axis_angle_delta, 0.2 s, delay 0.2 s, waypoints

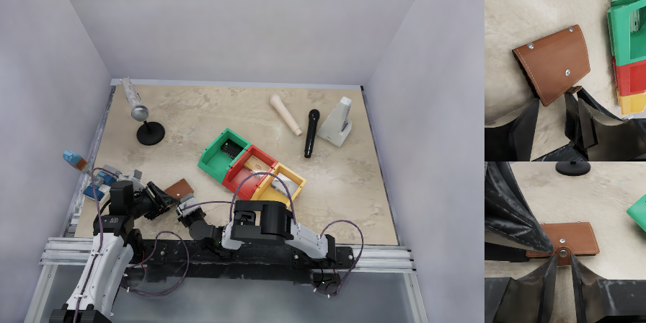R 170 169 35, 81 57 -8, 58 -82 1, 19. L 163 215 38, 63 -40 -66, 28 -68 68, 50. Camera -164 -41 950, 48 1 -88, 2 -100 1

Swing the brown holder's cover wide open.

right position: -0.1 0.1 0.1; rotation: 0.41 0.39 0.83 0.6; gripper: 0.4
left position: 0.7 -0.3 1.8; rotation: -0.07 -0.94 0.33 1.6
